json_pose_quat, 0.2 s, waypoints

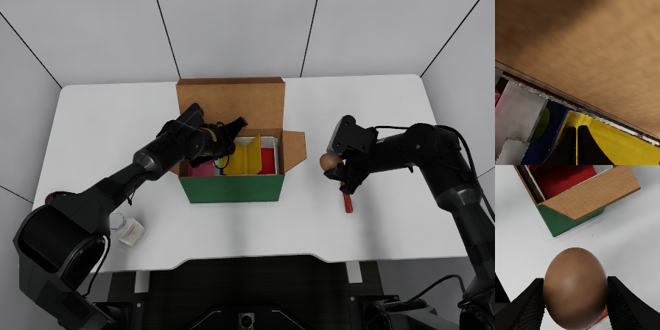R 293 -190 251, 26 41 -87, 88 -47 4, 43. L 392 35 165, 41 -36 -84, 41 -75 52, 0. Camera 1 -1 880, 42 -1 -91, -1 -100 0
{"right": {"position": [0.293, -0.190, 0.251], "rotation": [0.112, -0.829, -0.501, -0.225], "gripper": 0.043}, "left": {"position": [0.392, 0.035, 0.165], "rotation": [0.237, 0.923, 0.261, 0.155], "gripper": 0.000}}

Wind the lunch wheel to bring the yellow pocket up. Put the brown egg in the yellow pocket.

{"right": {"position": [0.294, -0.154, 0.267], "rotation": [0.131, -0.824, -0.492, -0.249], "gripper": 0.033}, "left": {"position": [0.392, 0.034, 0.165]}}
